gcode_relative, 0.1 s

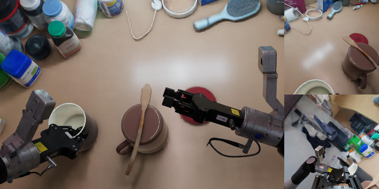R 374 -61 214, 53 80 27, 62 -15 -77, 37. L 406 154 86, 31 -60 -74, -86 -51 5, 8. Camera 139 -44 884, 36 5 -93, -28 -95 -16

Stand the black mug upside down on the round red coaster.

T1 G91 G1 X0.0 Y0.0 Z0.0 A0.0 B0.0 C0.0 S37.5
T2 G91 G1 X0.6 Y-0.1 Z2.4 A0.0 B-0.2 C0.1 S0.0
